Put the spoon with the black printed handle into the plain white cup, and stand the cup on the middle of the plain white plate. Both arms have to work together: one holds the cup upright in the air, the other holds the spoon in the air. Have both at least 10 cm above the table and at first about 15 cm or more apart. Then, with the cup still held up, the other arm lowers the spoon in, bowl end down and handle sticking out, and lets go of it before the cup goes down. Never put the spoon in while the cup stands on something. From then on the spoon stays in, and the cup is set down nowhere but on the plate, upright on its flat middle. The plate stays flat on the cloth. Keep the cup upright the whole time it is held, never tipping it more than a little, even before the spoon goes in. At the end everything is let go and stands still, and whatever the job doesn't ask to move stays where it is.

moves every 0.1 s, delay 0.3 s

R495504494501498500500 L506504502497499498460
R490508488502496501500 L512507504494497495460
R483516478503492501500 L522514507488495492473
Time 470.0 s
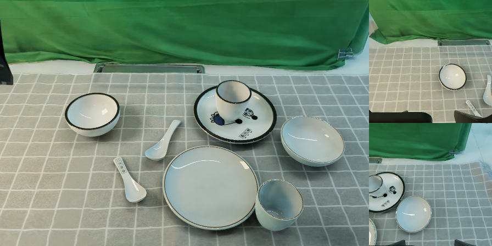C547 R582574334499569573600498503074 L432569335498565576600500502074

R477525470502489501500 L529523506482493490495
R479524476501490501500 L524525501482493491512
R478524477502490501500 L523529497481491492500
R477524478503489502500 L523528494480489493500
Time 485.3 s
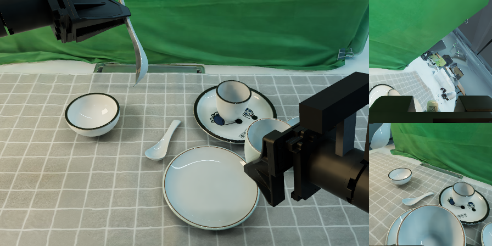C547 R532591321446537576581499558068 L481553355584500555533420450015

R482500510500497500490 L527487490515506501490
R477495513501497501490 L538483485521509501490
R481487514503498503490 L532484487519507501490
R479480517505498504490 L532484486521507501490
R477480518505498504490 L532484486523506501490
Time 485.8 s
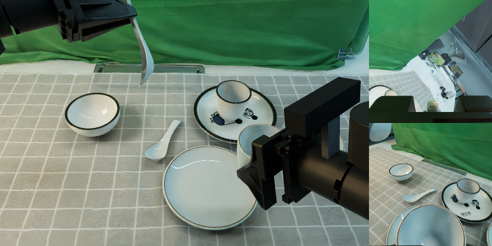C547 R529596322446541573580499560068 L485552354586498552531423445015

R480482515504498503490 L526487489520505500490
R479484515503498503490 L531488486522506500490
R479485516503498503490 L532489485524507500490
R482486514503498503490 L525491488520505500490
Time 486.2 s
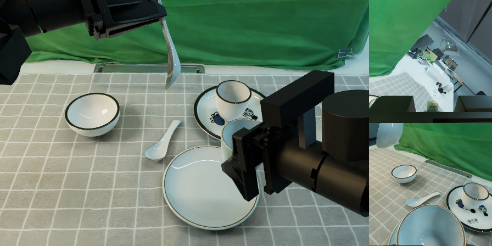C547 R523595326443540572578499562068 L497549348591490541526435428015

R484486512503498503490 L528491485521506500490
R486486510503498503490 L528491484522506500490
R488486509502498502490 L528494485520505500490
R490487507502499502490 L527497488516504500490
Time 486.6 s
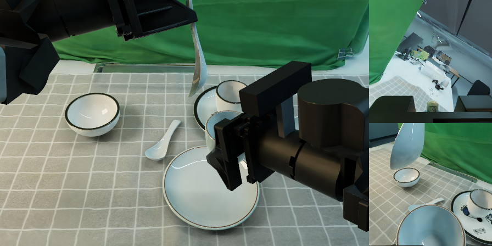C547 R519595329442540571577499563068 L505548345593486534521446419015

R493487504502499502490 L520507493512501499490
R495489503 L514516496509499499490
R495489503 L508527497506498498490
R496490503 L505529497505499498490
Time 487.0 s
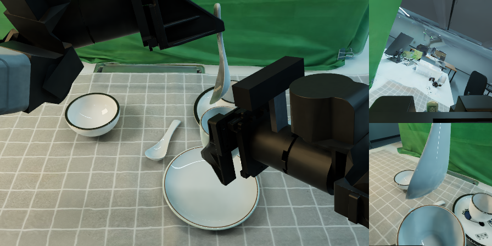C547 R516594330442539571577499564068 L514548340595483525516459410015

R496491503 L503523497506499498490
R498495501 L503513496507499497490
L503505495509500497490
L503501495509500497490
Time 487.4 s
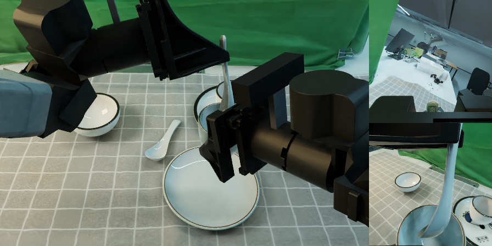C547 R516593331441538572577499564068 L516560339595484526517458411015

L503501496508500497490
L503502496506500498490
L504502496506500498490
L504502496505500498490
